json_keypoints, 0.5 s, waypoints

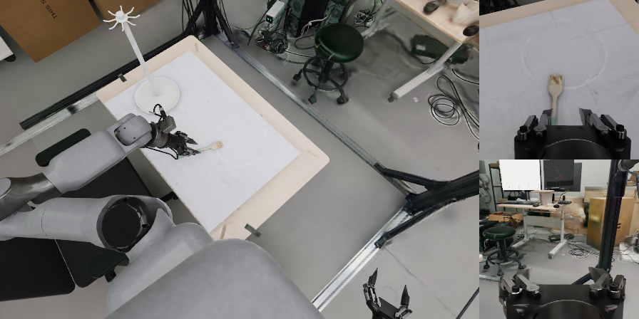R 419 -321 139, 93 26 -26, 27 -96 1, 88. L 258 449 78, 51 -19 -84, -34 -94 0, 40. Camera 97 13 997, 26 29 -92, 75 -66 0
{"right": {"points": [308.0, -352.2, 170.9, 404.6, -268.9, 139.1, 434.1, -372.6, 139.7]}, "left": {"points": [197.0, 471.8, 178.9, 247.8, 421.0, 78.1, 268.3, 477.7, 78.0]}}

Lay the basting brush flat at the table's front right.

{"left": {"points": [191.0, 505.6, 138.8, 231.4, 456.0, 32.9, 254.5, 510.8, 32.9]}}
